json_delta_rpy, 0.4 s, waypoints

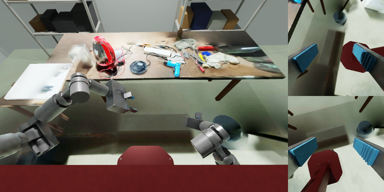R 291 -259 105, 44 -11 -89, -26 -97 -1, 74. L 369 65 171, 13 -56 -82, -97 -22 0, 74. Base. Head 0 57. Camera 61 0 729, 54 1 -84, 0 -100 -1

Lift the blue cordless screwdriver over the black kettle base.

{"right": {"position": {"x": 0.1, "y": 0.0, "z": 0.1}}, "left": {"position": {"x": 0.0, "y": 0.2, "z": 0.2}, "rotation": {"roll": 0.0, "pitch": 0.0, "yaw": 0.1}}, "base": {"forward": 20.1, "left": -1.3, "turn_left": 0.1}, "head": {"pan": 0.0, "tilt": -0.2}}
